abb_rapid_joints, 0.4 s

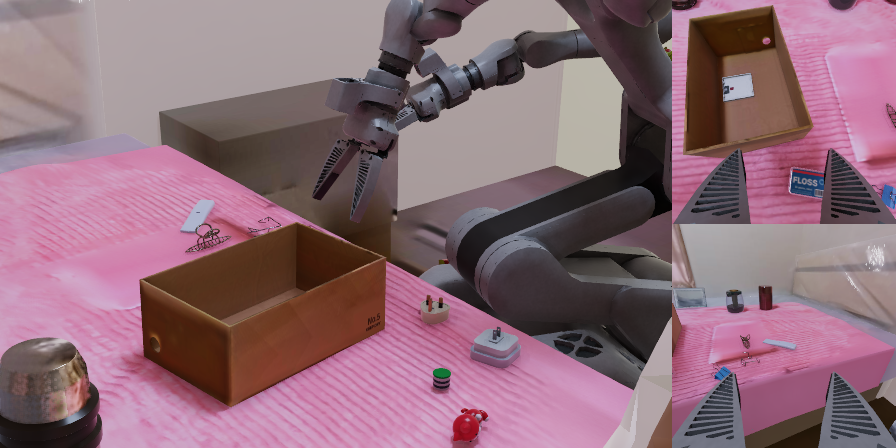R joints -127 3 9 -163 4 -17 5, 341 -272 162, 93 -3 -37, -2 -100 3, 119. L joints -75 40 135 -128 -167 -13 62, 527 150 169, 43 12 -90, 27 -96 0, 108. Camera 1016 1764 833, -27 -88 -38, -96 29 0
T_ROB_R: MoveAbsJ [-126.9,3.5,8.8,-162.6,4.1,-17.1,5.0], vmax, fine, tool0;
T_ROB_R: g_MoveTo 119.0;
T_ROB_L: MoveAbsJ [-75.4,40.1,134.7,-127.8,-167.5,-13.0,61.6], vmax, fine, tool0;
T_ROB_L: g_MoveTo 108.1;

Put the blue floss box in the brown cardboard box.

T_ROB_L: MoveAbsJ [-73.3,32.6,136.3,-135.6,-166.0,-25.9,59.1], vmax, fine, tool0;
T_ROB_L: g_MoveTo 108.9;
